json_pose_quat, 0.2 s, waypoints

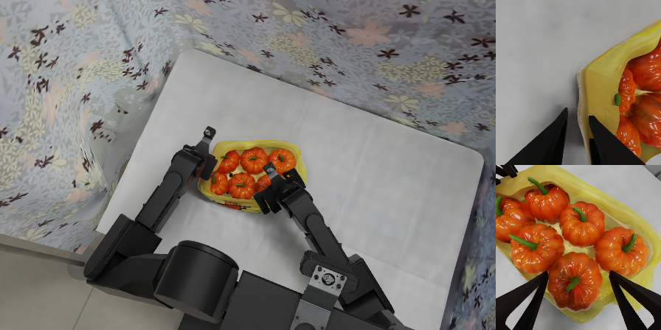R 329 154 57, 33 49 -80, 84 -55 1, 94. L 328 362 58, 39 -4 -92, -11 -99 -1, 27. Camera 11 110 1297, 27 10 -96, 36 -93 1
{"right": {"position": [0.329, 0.154, 0.057], "rotation": [0.145, -0.834, -0.454, -0.278], "gripper": 0.094}, "left": {"position": [0.328, 0.362, 0.058], "rotation": [0.007, 0.978, -0.052, 0.201], "gripper": 0.027}}

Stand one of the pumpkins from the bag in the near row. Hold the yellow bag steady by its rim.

{"right": {"position": [0.324, 0.152, 0.036], "rotation": [0.144, -0.836, -0.457, -0.267], "gripper": 0.093}, "left": {"position": [0.326, 0.364, 0.049], "rotation": [0.011, 0.979, -0.051, 0.195], "gripper": 0.028}}
